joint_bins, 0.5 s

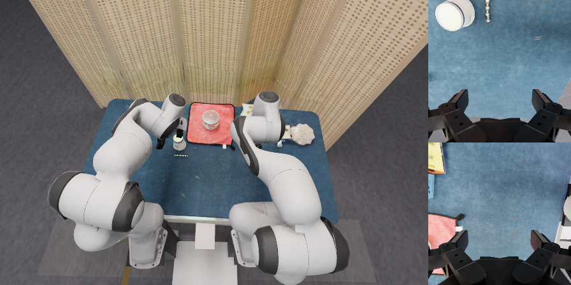R joints 1 -40 -1 -153 -1 113 44, 331 -249 307, -1 0 -100, -100 -3 1, 85. L joints 2 -19 -20 -146 18 121 19, 397 197 248, 2 38 -92, -100 1 -2, 85. Camera -196 -44 1231, 51 -2 -86, -1 -100 2

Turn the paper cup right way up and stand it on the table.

128 128 128 128 128 128 128 255 106 226 114 199 208 75 53 255
